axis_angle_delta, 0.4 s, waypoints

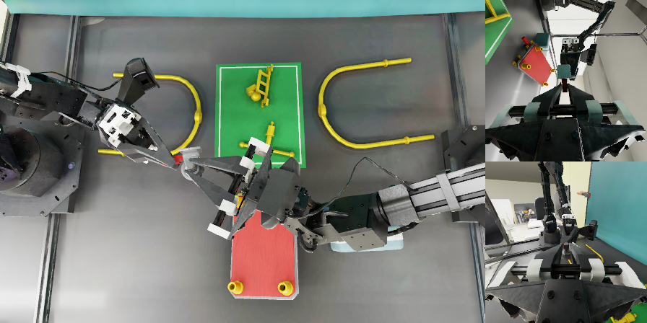R -30 100 198, 40 92 6, 92 -40 -2, 11. L -13 143 176, -50 -87 0, 1 -1 100, 11. Camera -134 3 680, 23 5 -97, 2 -100 -4

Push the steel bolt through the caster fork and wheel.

right position: 0.1 0.0 -0.2; rotation: -0.58 0.18 0.79 0.7; gripper: 2.2
left position: 0.1 0.0 0.0; rotation: -0.36 0.76 0.54 0.3; gripper: 0.0
